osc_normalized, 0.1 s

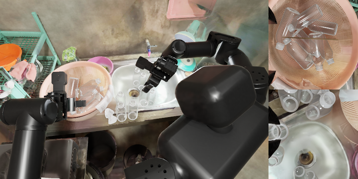R 397 -106 182, 31 18 -93, 50 -87 0, 28. L 491 263 274, 46 -32 -83, -58 -82 -1, 80. Camera -4 316 972, 45 -38 -81, -63 -78 2

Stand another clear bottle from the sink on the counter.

[-0.069, 0.066, -0.003, 0.000, 0.000, 0.000, 0.55, 0.000, 0.000, 0.000, 0.000, 0.000, 0.000, -0.69]
